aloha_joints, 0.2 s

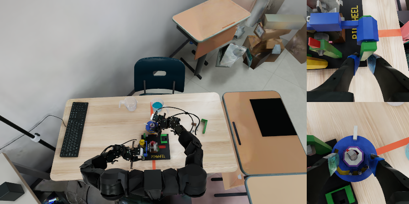R joints 50 12 -62 34 26 44 -9, 392 -2 100, 24 66 -71, 94 -35 0, 47. L joints -28 -45 73 74 -8 -41 -12, 195 63 58, -5 -72 -69, -100 6 0, 12. Camera -87 -10 1242, 50 0 -87, -3 -100 -2
[-0.497, -0.778, 1.282, 1.294, -0.133, -0.715, -0.214, 0.13, 0.866, 0.215, -1.083, 0.586, 0.462, 0.769, -0.160, 0.51]

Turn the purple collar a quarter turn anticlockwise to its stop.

[-0.538, -0.782, 1.297, 1.240, -0.078, -0.751, -0.285, 0.00, 0.866, 0.215, -1.083, 0.586, 0.462, 0.769, -0.160, 0.52]
